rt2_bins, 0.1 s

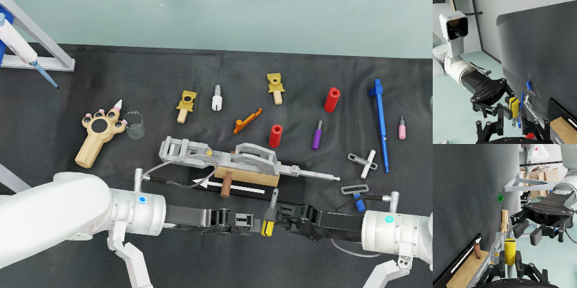R 414 -25 165, 17 92 -36, 7 35 93, 14. L 392 20 182, 8 -91 -40, 10 41 -91, 23. Camera 141 45 955, 45 4 -89, 8 -100 0

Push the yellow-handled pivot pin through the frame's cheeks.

0 128 128 128 128 128 128 255 128 127 128 128 128 129 166
